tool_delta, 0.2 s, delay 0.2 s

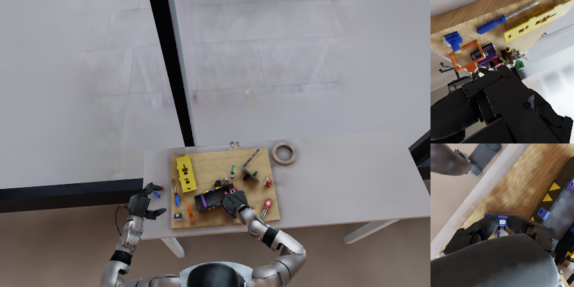R 36 1125 326, -8 99 -7, -72 -1 70, 13, tips -11 67 124, -10 88 123, -47 34 57. L -220 1019 343, 87 39 30, -12 -42 90, 62, tips 31 41 121, 33 113 127, 51 33 44. Camera 1173, -2 87 49, 100 2 0

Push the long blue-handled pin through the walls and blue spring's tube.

R503497481502501500487i500500500 L500500500500500500498t500500500i500500500
